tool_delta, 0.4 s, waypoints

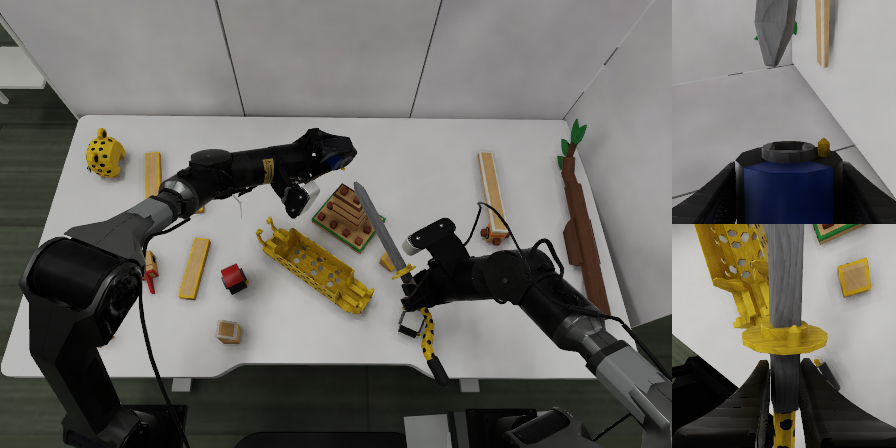R 138 689 220, -42 89 20, 80 25 55, 16. L 14 637 439, 86 32 39, -33 94 -2, 52. Camera 856, 1 90 43, 100 -2 0

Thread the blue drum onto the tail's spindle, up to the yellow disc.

R500500500500500500484 L513515501500511512459
